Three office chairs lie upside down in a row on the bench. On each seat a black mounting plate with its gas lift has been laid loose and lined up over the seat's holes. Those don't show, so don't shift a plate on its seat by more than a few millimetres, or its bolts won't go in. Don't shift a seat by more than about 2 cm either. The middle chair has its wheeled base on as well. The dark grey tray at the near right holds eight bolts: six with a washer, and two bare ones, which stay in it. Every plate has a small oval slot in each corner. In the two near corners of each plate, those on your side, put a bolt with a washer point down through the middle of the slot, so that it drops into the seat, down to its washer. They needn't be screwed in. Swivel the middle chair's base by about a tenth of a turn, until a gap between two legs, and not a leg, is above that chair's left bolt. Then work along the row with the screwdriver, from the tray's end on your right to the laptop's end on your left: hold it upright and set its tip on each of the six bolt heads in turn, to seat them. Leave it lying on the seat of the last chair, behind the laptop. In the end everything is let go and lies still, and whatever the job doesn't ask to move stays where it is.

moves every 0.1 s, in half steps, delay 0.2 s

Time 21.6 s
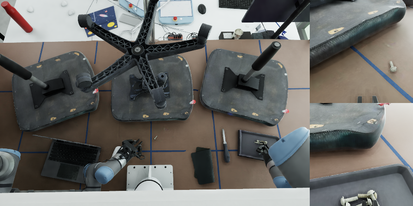C572 R663780276525574562592500462013 L476781282547567557577500437019

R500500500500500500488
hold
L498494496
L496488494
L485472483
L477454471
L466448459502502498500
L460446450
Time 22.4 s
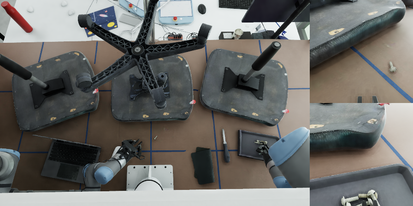C572 R663780276525574562592500462013 L476780281547567557577500437019

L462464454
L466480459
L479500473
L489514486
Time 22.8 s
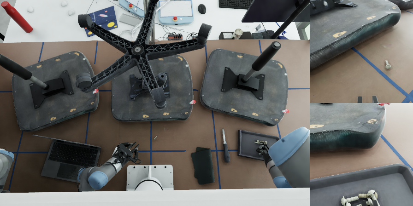C572 R663780276525574562592500462013 L472774276548567557577500436019

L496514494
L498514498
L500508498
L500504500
